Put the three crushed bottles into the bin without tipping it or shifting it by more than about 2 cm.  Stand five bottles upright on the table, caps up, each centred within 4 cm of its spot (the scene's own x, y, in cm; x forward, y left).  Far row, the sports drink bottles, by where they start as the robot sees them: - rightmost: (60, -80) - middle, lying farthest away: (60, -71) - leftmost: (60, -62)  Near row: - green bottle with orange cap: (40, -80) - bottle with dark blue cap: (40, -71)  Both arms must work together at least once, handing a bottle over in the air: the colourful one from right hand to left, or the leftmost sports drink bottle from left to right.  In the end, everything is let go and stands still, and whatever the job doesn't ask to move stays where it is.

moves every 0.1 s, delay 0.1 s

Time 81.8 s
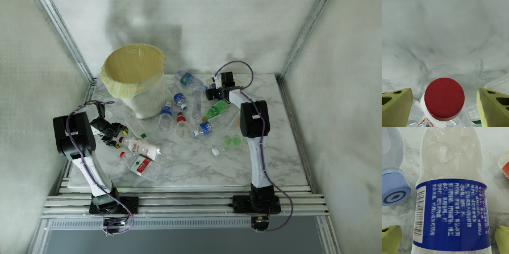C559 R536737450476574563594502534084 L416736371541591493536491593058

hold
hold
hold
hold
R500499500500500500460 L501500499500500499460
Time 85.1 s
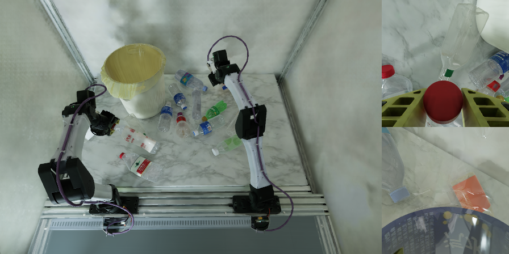C559 R538706448505578563589468533050 L415699372520590538547457577028

R501495499
R500493500
R500493500
R500493500
R500493500
R500493500
R500493500
R500493500
R500493501
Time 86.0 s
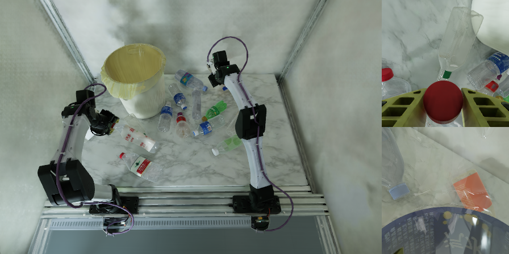C559 R538707448505578562588468534050 L415699372520590539548457576028

R500495501
R500497501
R500497501
R500497501
R500497501
R500497501
R500497501
R510501493497500500490 L502489503503501501490
R520504486493500501490 L504477506507501501490
R530509478489501501490 L504462509512502501490
R538515475487502501490 L506449512516502502490
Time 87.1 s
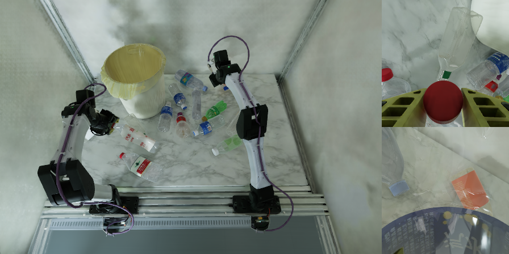C559 R541704445506579561588468534050 L415697373519589541548455575028

R542522473485502502490 L508440512519503502490
R530524477486501502490 L509448508517503501490
R526524476486500503490 L509450506516503501490
R525524474486500503490 L510449506517503501490
R530525470485501503490 L511442508519504501490
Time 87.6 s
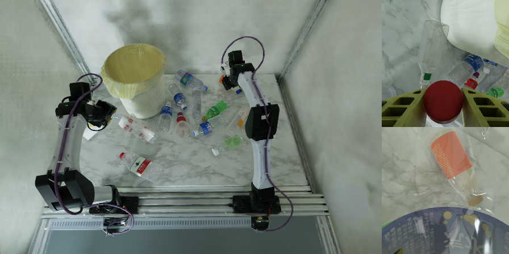C559 R556707438509586550590472533050 L417682378518582555552445565028

R526521475487501503490 L509447507518504501490
R520518481490501503490 L509444507519504501490
R512517484491500503490 L510443508520504501490
R508517484491499503490 L512437509522505501490
R505516486492499503490 L511443508520505501490
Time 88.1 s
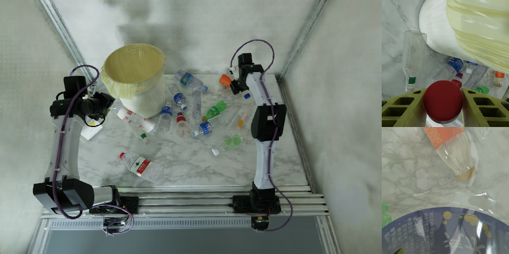C559 R565710432510590542591475532050 L418669381518573566554437555028

R508516485492500504490 L510440508522505501490
R510516484492501504490 L511437508523506502490
R512516483491501504490 L512431509525506502490
R508515485492500503490 L511438506523506502490
R508515485492500503490 L511437506524506502490
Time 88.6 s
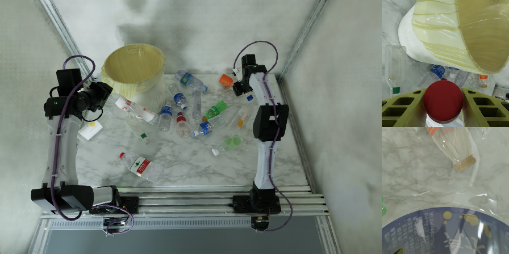C559 R570711430510592539592477531050 L420654384518561577557430542028

R508516483492500504490 L510436505524506503490
R510516482491500504490 L511427506527507504490
R508515484492500504490 L511436505524506503490
R509515484492500504490 L510437505524506503490
R508516483491500504490 L510437506524506504490
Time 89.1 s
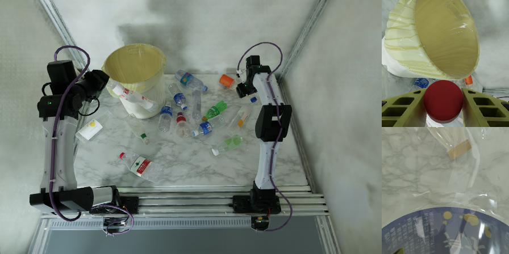C559 R574712427510593536593479530050 L421641386519548586561426528028

R509517481491500504490 L509430506526506505490
R512517480490501504490 L508426510528506508490
R513518479490501504490 L507429513527506509490
R511516481491501504490 L506436513525505509490
R512517479490501505490 L504437517525505512490
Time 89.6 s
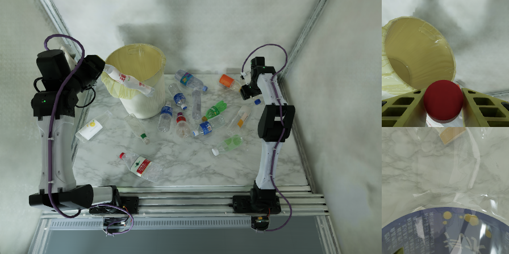C559 R579713424510595531594481529049 L421623391519530594568427510028

R512518478490501505490 L503437520526504514490
R509517480491500505490 L503442517524504513490
R510518479490501505490 L502450523523504516490
R511518478490501506490 L501455529522504520490
R507517480491500505490 L502460523519504517490
